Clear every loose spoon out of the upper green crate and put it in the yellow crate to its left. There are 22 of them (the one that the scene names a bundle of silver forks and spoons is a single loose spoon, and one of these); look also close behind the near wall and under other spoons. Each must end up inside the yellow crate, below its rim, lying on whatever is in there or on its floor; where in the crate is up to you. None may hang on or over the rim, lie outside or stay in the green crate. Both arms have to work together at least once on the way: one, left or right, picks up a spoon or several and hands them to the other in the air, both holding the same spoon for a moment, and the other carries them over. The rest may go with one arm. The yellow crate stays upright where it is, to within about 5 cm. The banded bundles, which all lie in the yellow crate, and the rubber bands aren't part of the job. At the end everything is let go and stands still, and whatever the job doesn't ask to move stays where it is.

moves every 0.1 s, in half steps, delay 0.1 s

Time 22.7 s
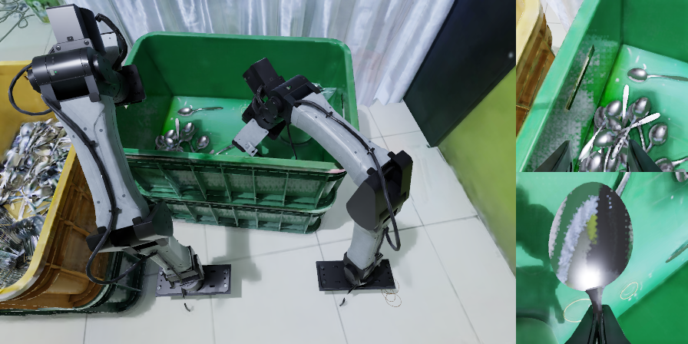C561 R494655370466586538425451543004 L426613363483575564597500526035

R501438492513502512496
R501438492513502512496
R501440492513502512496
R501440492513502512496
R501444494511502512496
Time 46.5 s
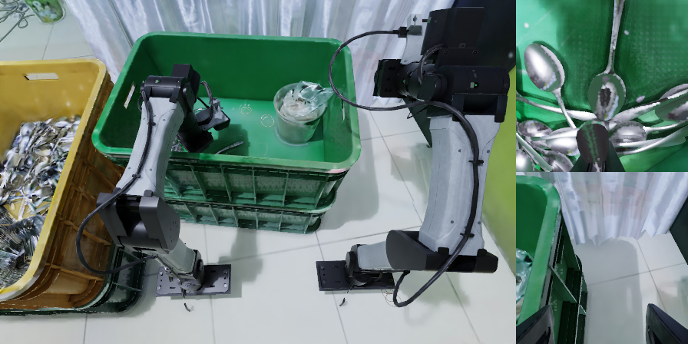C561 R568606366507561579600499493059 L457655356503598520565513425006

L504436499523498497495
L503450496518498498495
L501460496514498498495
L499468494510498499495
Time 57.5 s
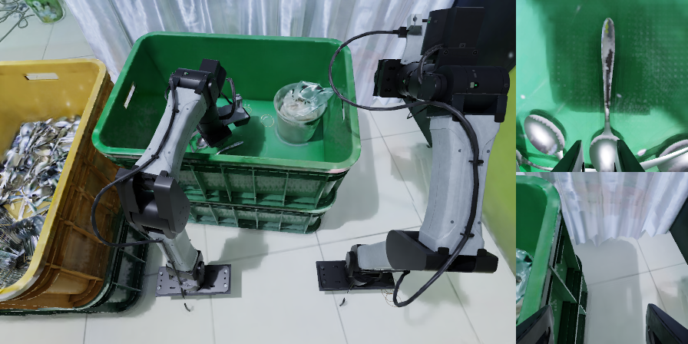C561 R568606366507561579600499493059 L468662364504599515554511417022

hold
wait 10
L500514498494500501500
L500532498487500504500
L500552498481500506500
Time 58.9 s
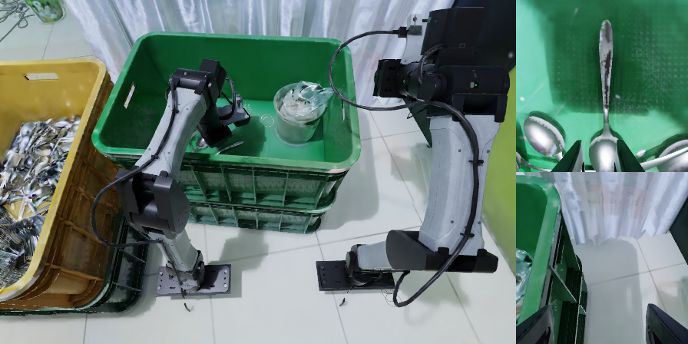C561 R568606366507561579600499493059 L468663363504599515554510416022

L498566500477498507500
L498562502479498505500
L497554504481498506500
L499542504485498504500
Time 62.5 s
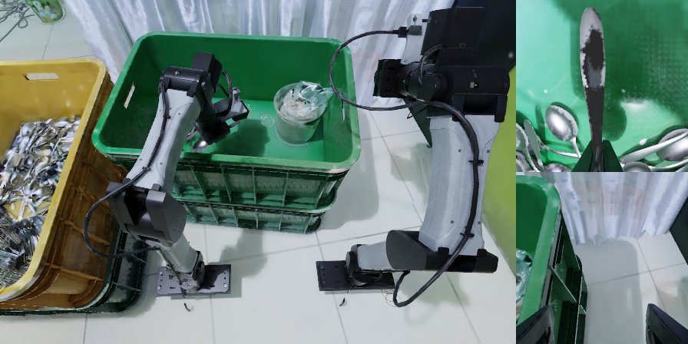C561 R568606366507561579600499493059 L468654363506597525554518418005

L500458500515500496496
L498462502512498498496
L500464502512500498496
L500464502512500498496
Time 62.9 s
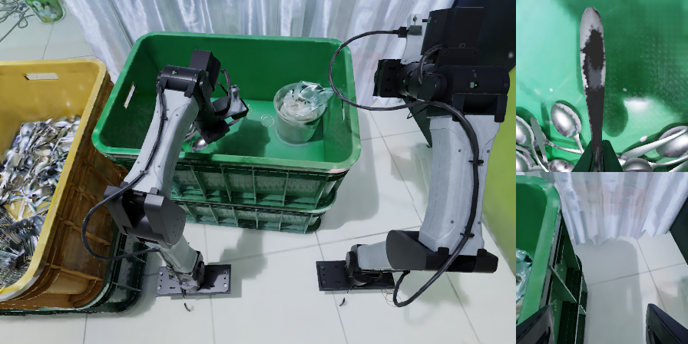C561 R568606366507561579600499493059 L468652363507596527554519418005

L500468502512500498496
L500468502512500498496
L500472500512500498496
L500476500510500497496
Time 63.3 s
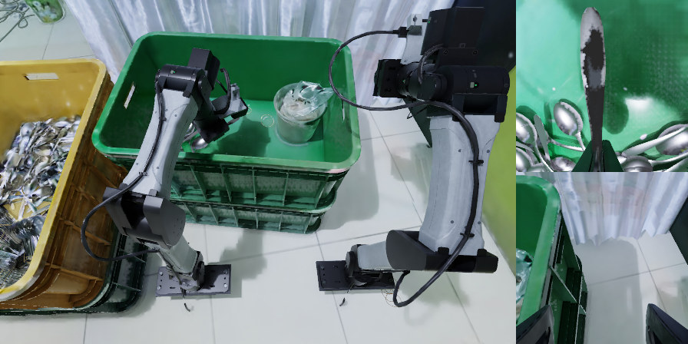C561 R568606366507561579600499493059 L468650363507596529554520419005

L500486502506500499496
L501496506
L501504506
L501506506
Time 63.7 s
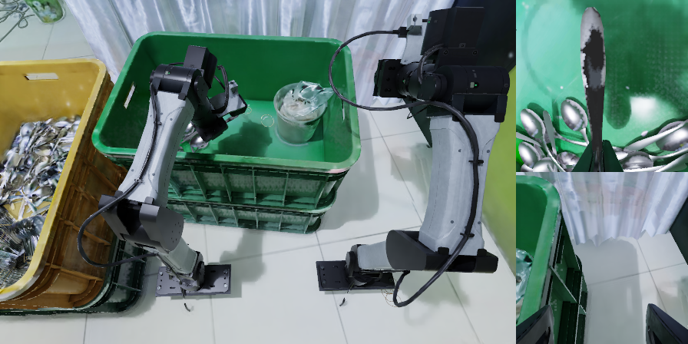C561 R568606366507561579600499493059 L468647363508594532554523419005

L501506504
L499506504
L499506504
L500508502
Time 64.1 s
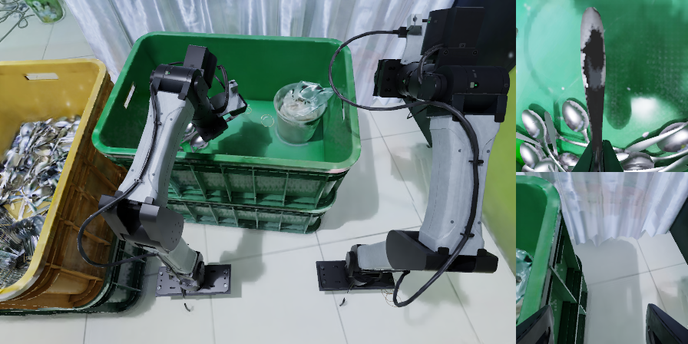C561 R568606366507561579600499493059 L468647363508594533555523420005

L500506502
L500508500
L500506500
L500506500
L500504498
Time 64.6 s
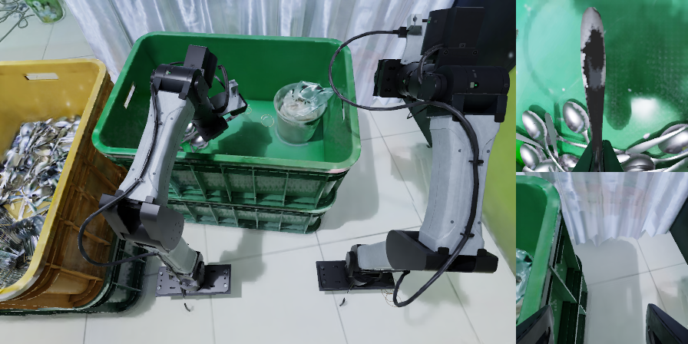C561 R568606366507561579600499493059 L468648363508594532555523419005

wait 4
L492490499502496500496
L486476498508494501496
L471444494516488504496
L453414492525482505496
L423376486536472505496
L399358474541468508496
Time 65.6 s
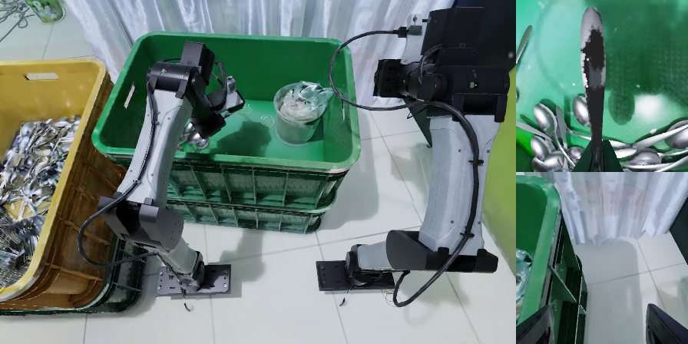C561 R568606366507561579600499493059 L465643364505592538557528423005

L384354464543464510496
L379360457541464512496
L375374457537466513496
L370384458534468515496
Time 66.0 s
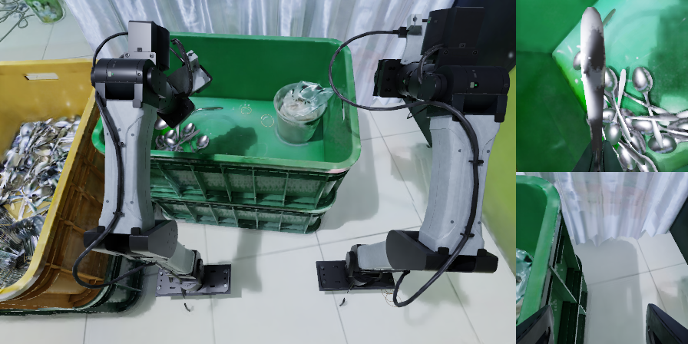C561 R568606366507561579600499493059 L448621361494581558569546444005

L364404461528468516496
L360416463524468515496
L354444472516470512496
L353470484509474507496
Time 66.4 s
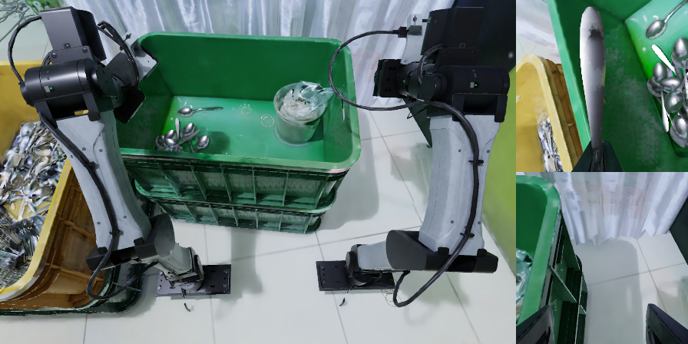C561 R568606366507561579600499493059 L423605356473570566575559469005

L355504495500478500496
L359520501498482498496
L370546505495488491496
L378560508493490489496
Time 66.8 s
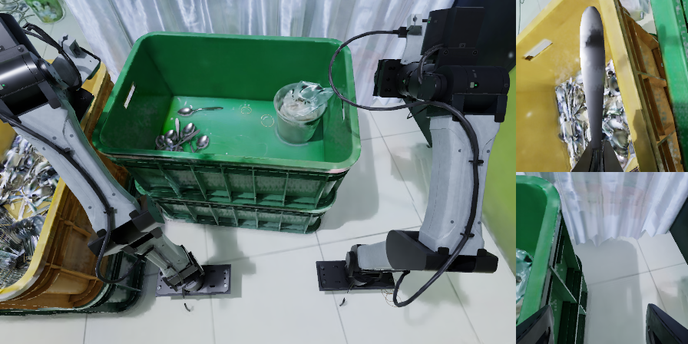C561 R568606366507561579600499493059 L396608353462572558580557482005

L387576515492490485496
L390592519490490483496
L405610519487490480496
L417620517485490480496
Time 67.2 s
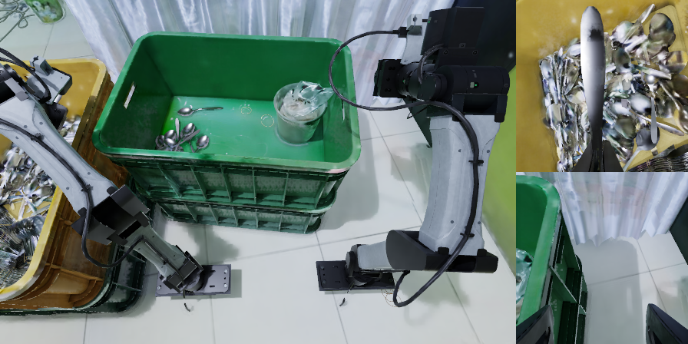C561 R568606366507561579600499493059 L378624352465581547587546485005

L449628519483490479496
L471634520479490479496
L491626519478490481496
L500614518478488485496
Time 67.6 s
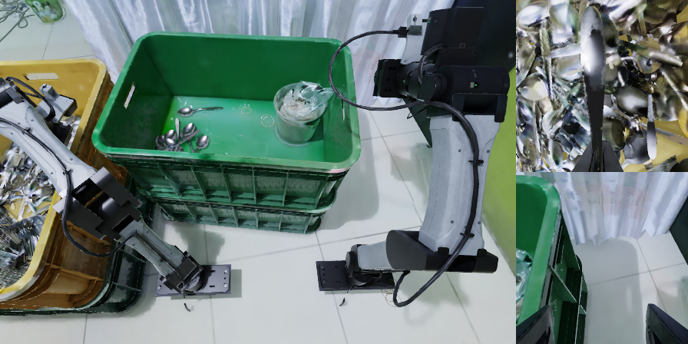C561 R568606366507561579600499493059 L370651353478593530595528483005

L506594517481490489496
L504578513483492494496
L497556506488492496496
L495542503492492499496
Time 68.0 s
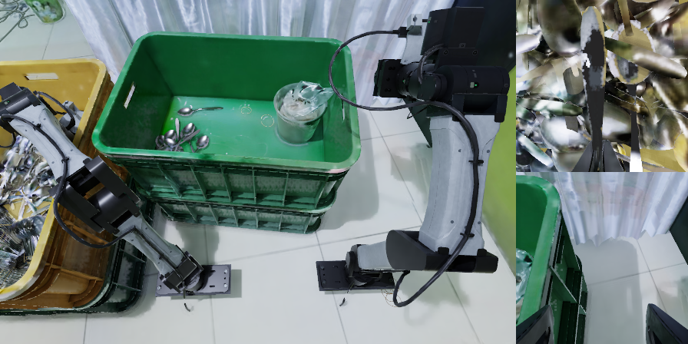C561 R568606366507561579600499493059 L372664355484596520596520482005

L496522501496494499496
L497510504
L497502504
L499502504
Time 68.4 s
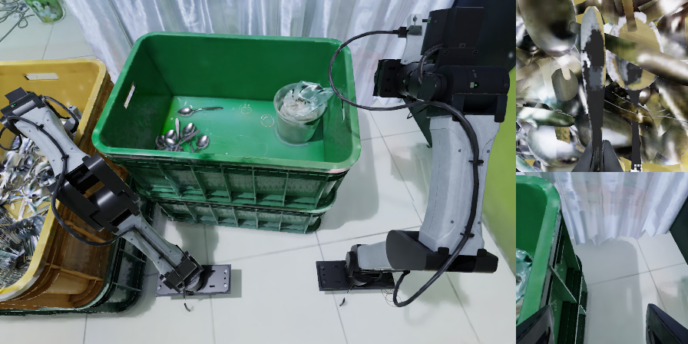C561 R568606366507561579600499493059 L372668355484597518597519484005

hold
hold
hold
hold
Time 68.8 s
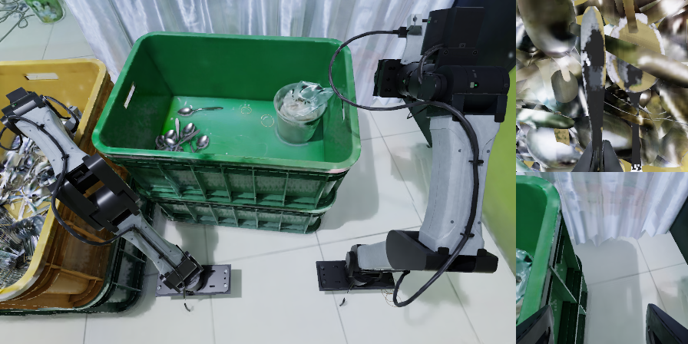C561 R568606366507561579600499493059 L372668355484597517597519484005

hold
L498496500
L498496500
L498496500
L498496500
L498496502
hold
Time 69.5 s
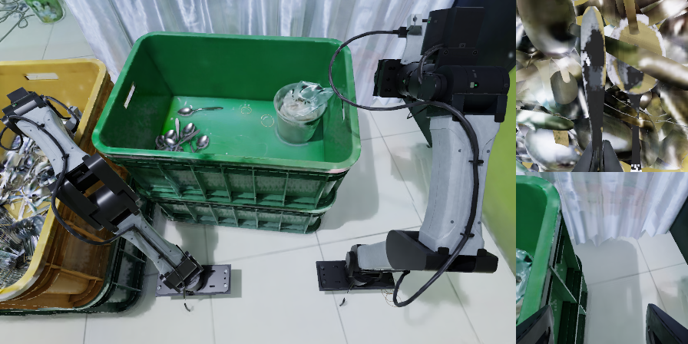C561 R568606366507561579600499493059 L372668355484597517597519485005

hold
hold
hold
L502502498498500500518
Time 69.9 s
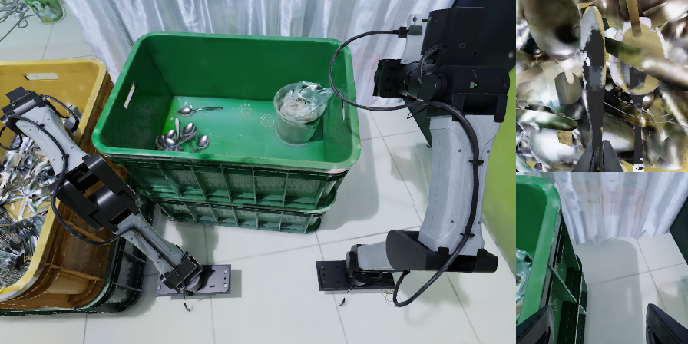C561 R568606366507561579600499493059 L372668356483597518597519485005

L502500498498500500518
L500500498500500500514
hold
hold
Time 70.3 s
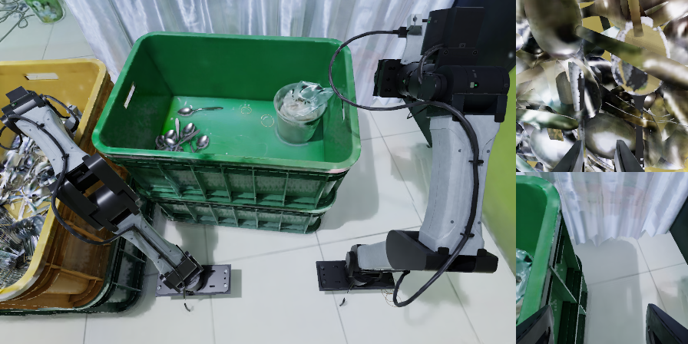C561 R568606366507561579600499493059 L372668356483597518597520485021

hold
L502488498504500501500
L502474500506500501500
L500440500516500504500
L498406502525500509500
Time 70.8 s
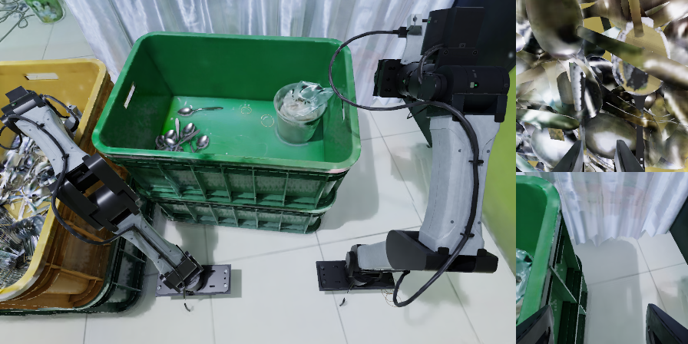C561 R568606366507561579600499493059 L371667356482597518597520485021

L493370495535500513500
L488342484540500518500
L501320480545502522500
L521316481545506524500
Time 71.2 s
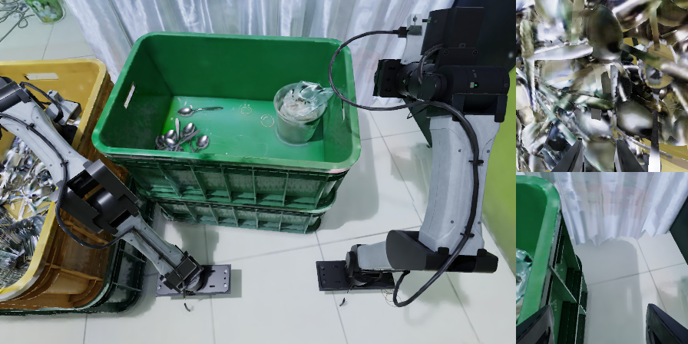C561 R568606366507561579600499493059 L368651356475592532595529490021

L558328486539508521500
L582340491536510519500
L613370497531510512500
L637394504525510507500
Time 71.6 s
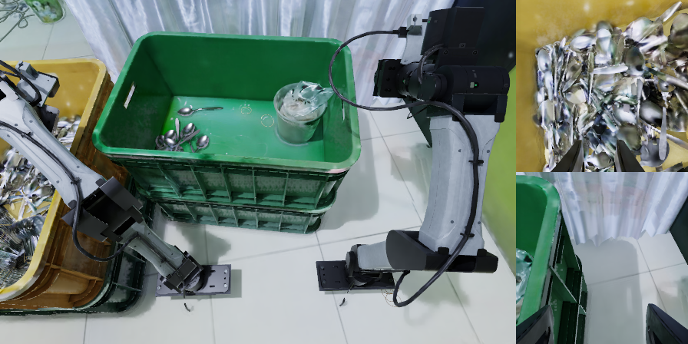C561 R568606366507561579600499493059 L373625355464579549590543496021

L656422509520510501500
L654444507514508498500
L648478508505504491500
L642504509500502488500
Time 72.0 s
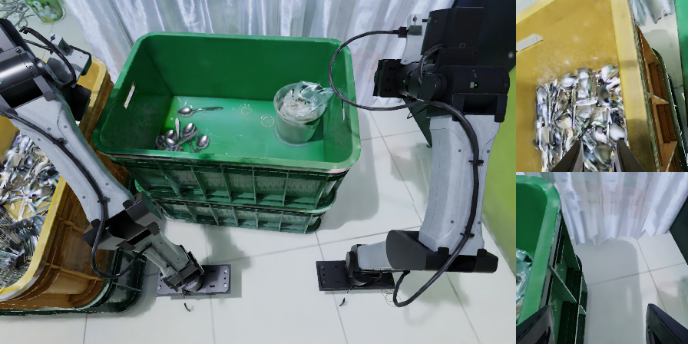C561 R568606366507561579600499493059 L399612359468573561588546490021

L629540515488502484500
L619564518482500481500
L594588523474498480500
L575608526468498482500
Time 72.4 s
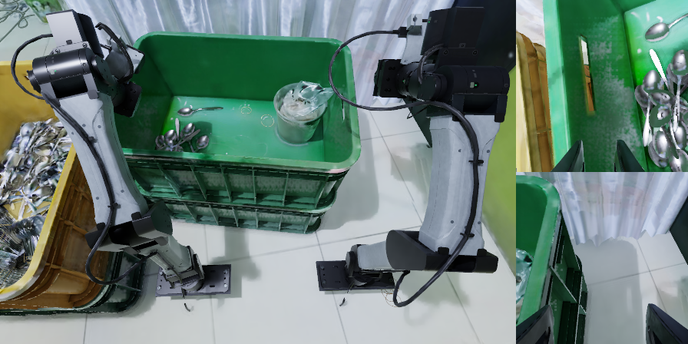C561 R568606366507561579600499493059 L426621364483582555591535477021

L555620526464496481500
L544632532462498483500
L532628531464498483500
L528614528470500486500
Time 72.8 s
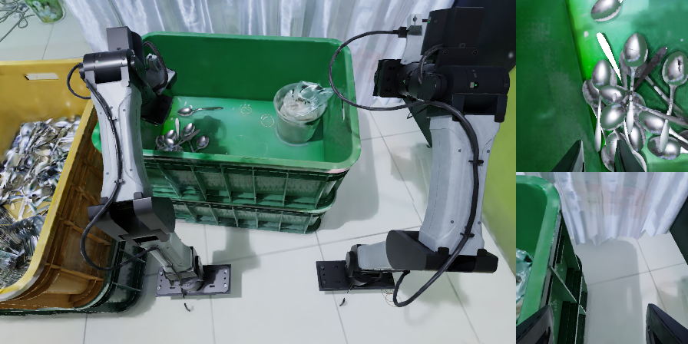C561 R568606366507561579600499493059 L434639366490592537593522470021

L521590521480500487500
L518574515484502488500
L515554510489502490500
L511542510493502491500
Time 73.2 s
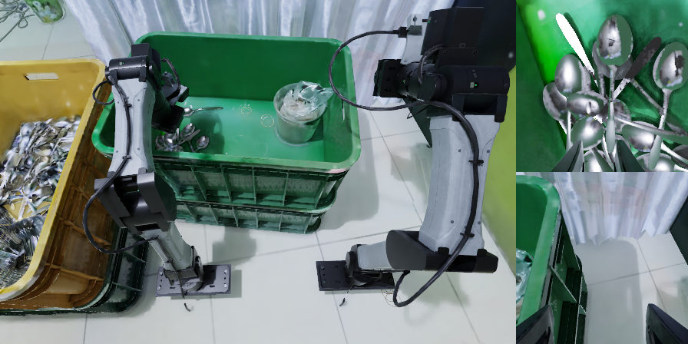C561 R568606366507561579600499493059 L436654368495597522594512468021

L509526507497502494500
L507514505
L505508505
L504506503
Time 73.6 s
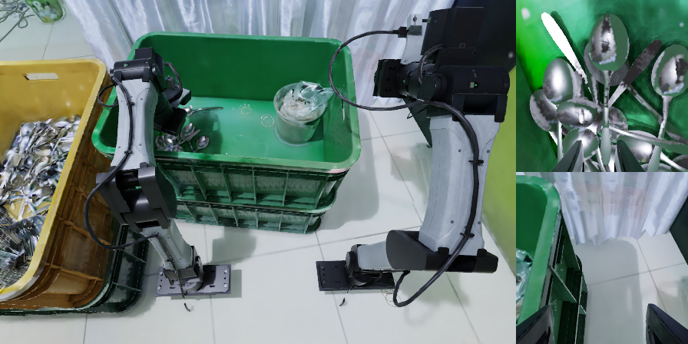C561 R568606366507561579600499493059 L437658369497598520594510467021

L504506503
L504506503
L504508501
L502506500
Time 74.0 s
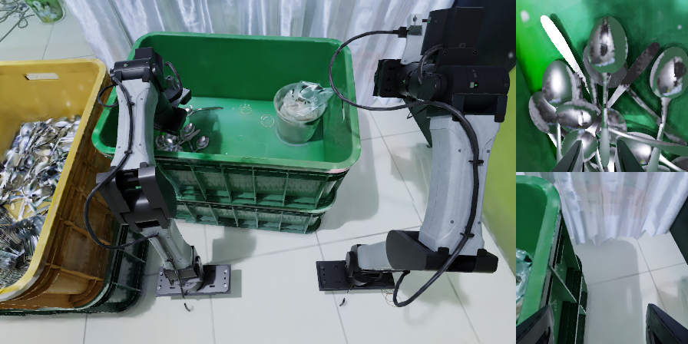C561 R568606366507561579600499493059 L437658369498598520594509467021

L502504500
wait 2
L498516500494502499500
L498534502488504500500
L499552504482504500500
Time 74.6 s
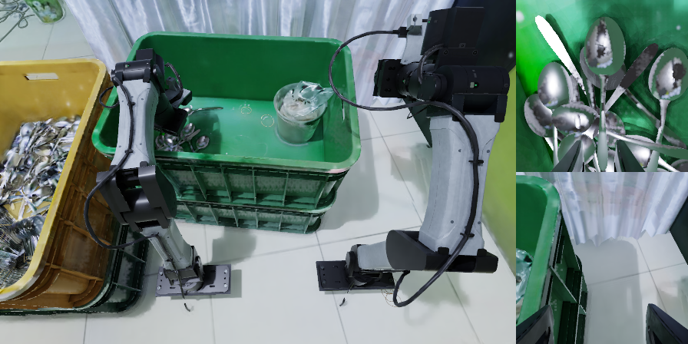C561 R568606366507561579600499493059 L438659370499598519594508466021

L500562502478506499500
L498556500480504499500
L498544498484502500500
L499532496488502500500
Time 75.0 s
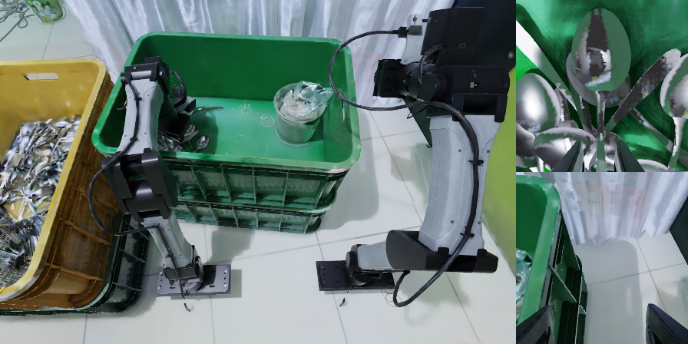C561 R568606366507561579600499493059 L438669371500600509593503464021

L499526496490502501500
L499520496492502501500
L499518496492502501500
L497512495494502501500
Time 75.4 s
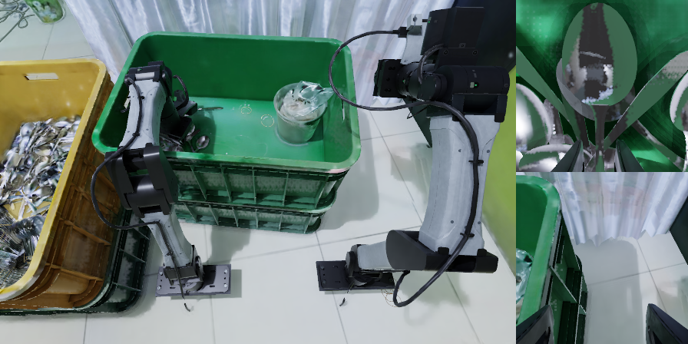C561 R568606366507561579600499493059 L438673371501600505593501464021

L497508494
L499508494494500499478
L499508494494500501478
L499506492494500501493
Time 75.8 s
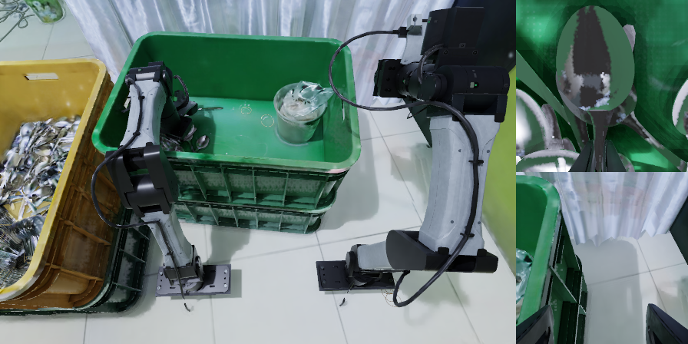C561 R568606366507561579600499493059 L438673371501600505593501464006

L499502492
L497492492498500502500
L497484492502500502500
L499466492508500503496
L499448492514500504496
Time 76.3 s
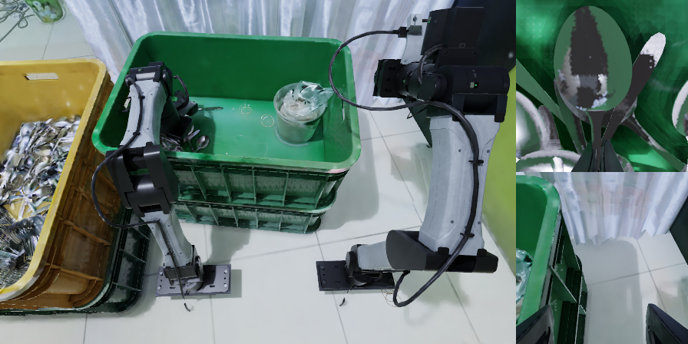C561 R568606366507561579600499493059 L438673371501600505593501464005

L499418492524500505496
L497390492534500505496
L497370494542500506496
L499364494544500506496
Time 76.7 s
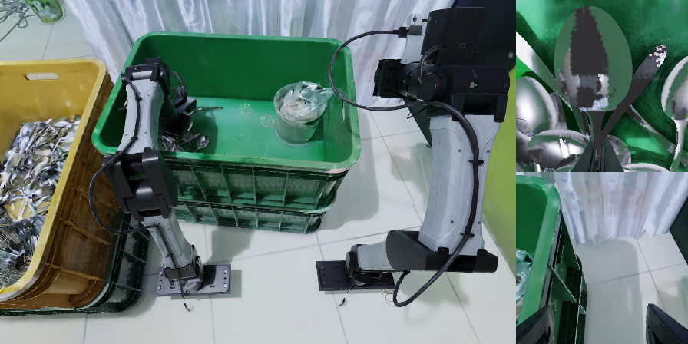C561 R568606366507561579600499493059 L438666371500599512593505464005

L501384494537500507496
L501404494531500506496
L499432494522500505496
L497448494518500504496
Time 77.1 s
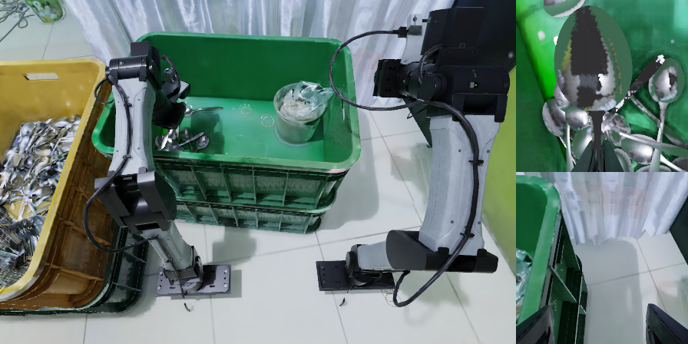C561 R568606366507561579600499493059 L438652371498596528593512465005

L497458495514500504496
L497460495514500504496
L499462496514500504496
L499462496514500504496
L497462495514500504496
L497462495514500504496
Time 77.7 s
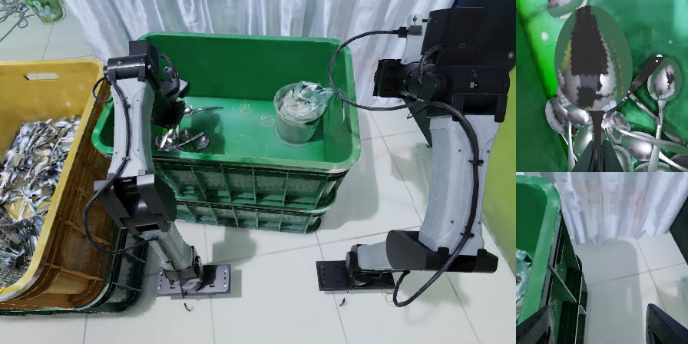C561 R568606366507561579600499493059 L438651371498596529593513465005

L497466495512500504496
L498476500508500501496
L498492502
L500504502
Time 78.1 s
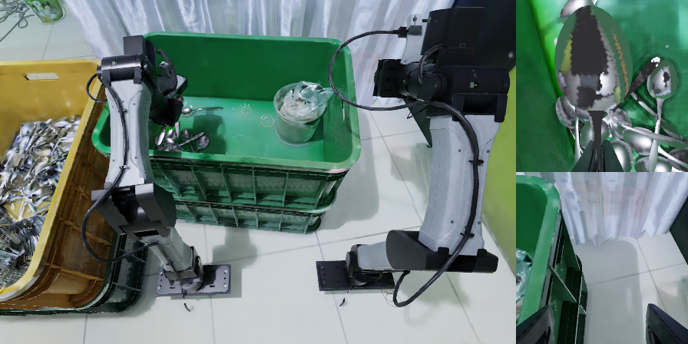C561 R568606366507561579600499493059 L438646370497594535593516466005

L500508502
L500508502
L500508502
L502506502
L502506502
L500506502
L500506502
hold
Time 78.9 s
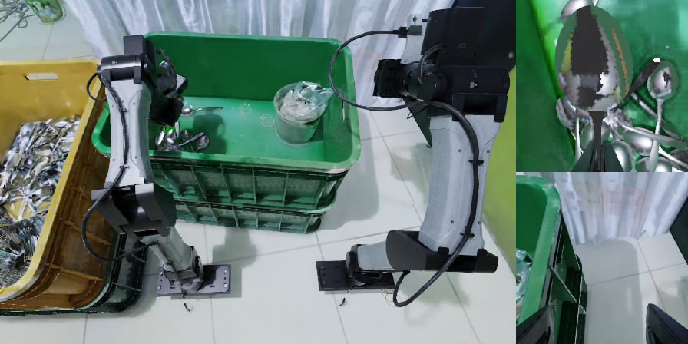C561 R568606366507561579600499493059 L438646370497594534593516466005

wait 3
L501486496504500503496
L499470494509498505496
L494438485519496511496
L487408474526496514496
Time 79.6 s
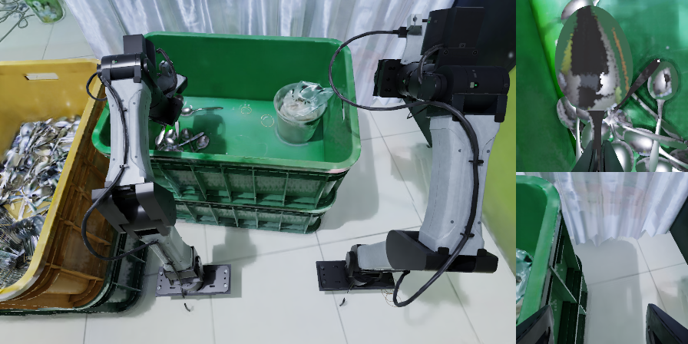C561 R568606366507561579600499493059 L437645371496593536592517466005

L482366455538494519496
L476340438545492524496
L464336426547490527496
L454344421545490528496
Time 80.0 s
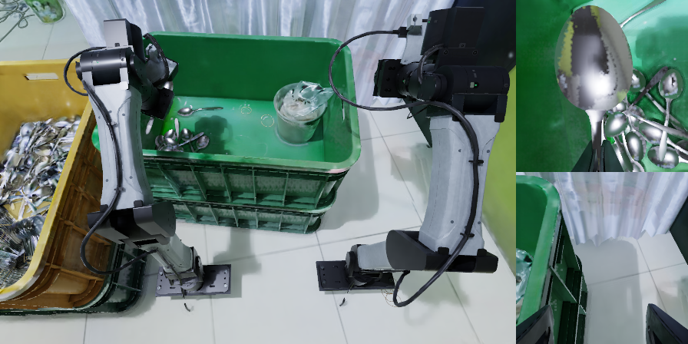C561 R568606366507561579600499493059 L435626366488584552591530472005

L425368429536488531496
L395388437528484532496
L365434455514482528496
L350474474501484522496
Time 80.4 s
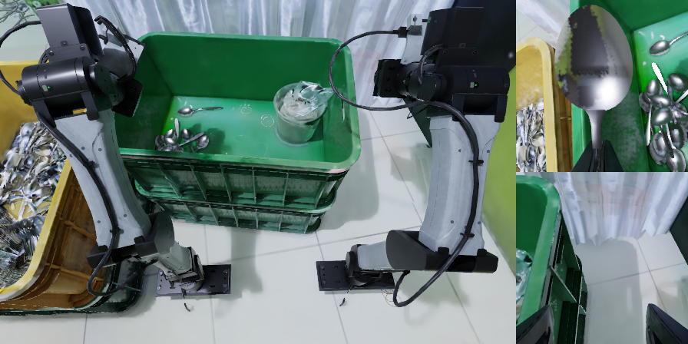C561 R568606366507561579600499493059 L423603355472568568587548489005

L349524496488490513496
L353548512485496504496
L366566518484500498496
L370572521487502494496
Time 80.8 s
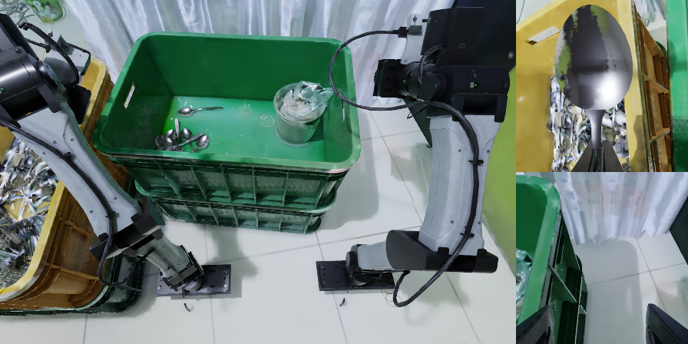C561 R568606366507561579600499493059 L394608351460572557586551496005

L382588522485502492496
L386600523485500488496
L406618524482500485496
L418626525482498483496
